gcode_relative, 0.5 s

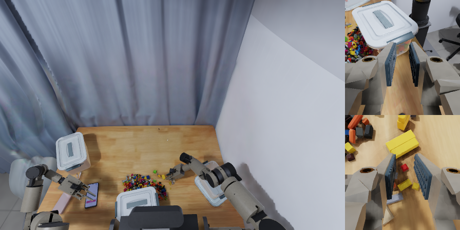R 474 -32 19, 9 58 -81, 99 -15 1, 21. L 265 407 231, -30 -79 -54, -94 35 -1, 16. Camera -84 -34 1258, 70 -3 -71, -3 -100 2

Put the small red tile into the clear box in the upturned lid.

T1 G91 G1 X0.0 Y0.0 Z0.0 A0.0 B0.0 C0.0 S2.9
T2 G91 G1 X0.0 Y0.0 Z0.0 A0.0 B0.0 C0.0 S15.9
